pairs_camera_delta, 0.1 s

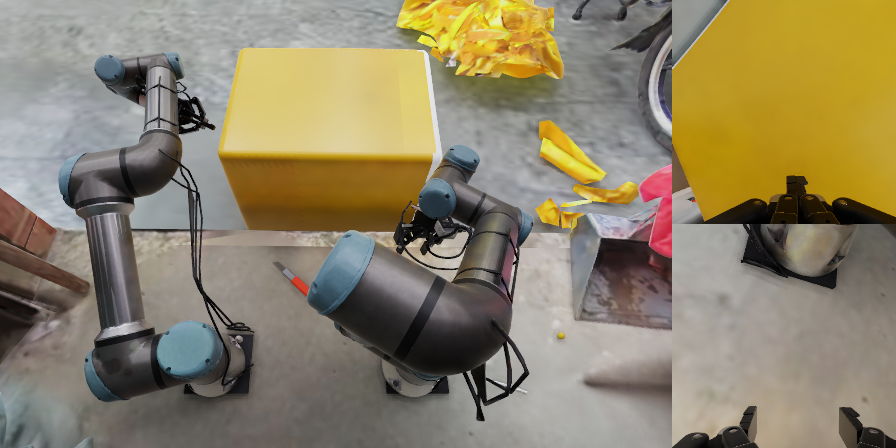R 203 74 1070, -25 71 66, -94 -2 -33, 69. L -394 -306 1244, 90 43 13, 44 -89 -10, 1. Camera 1261, 1 -47 -88

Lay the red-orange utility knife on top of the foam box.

R: position x=-23 y=+7 z=-3 rotation rx=+1.6 ry=-0.6 rz=-2.5 grip=+1 | L: rotation rx=+0.0 ry=+0.0 rz=-0.1 grip=-1
